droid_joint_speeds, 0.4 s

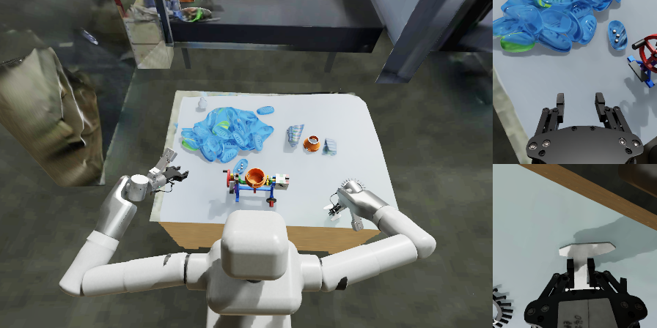R joints 99 71 -130 -92 -102 -57 -13, 349 -417 11, 0 1 -100, -44 90 1, 15. L joints -127 100 128 -118 -75 41 -15, 437 317 235, 67 -38 -64, -50 -87 0, 39. Camera -122 19 1243, 51 1 -86, 3 -100 1

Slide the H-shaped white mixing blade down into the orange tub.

[0.12, 0.06, 0.02, -0.07, -0.06, -0.13, -0.06, 0.93, 0.00, 0.00, 0.00, 0.00, 0.00, 0.00, 0.00, 0.43]
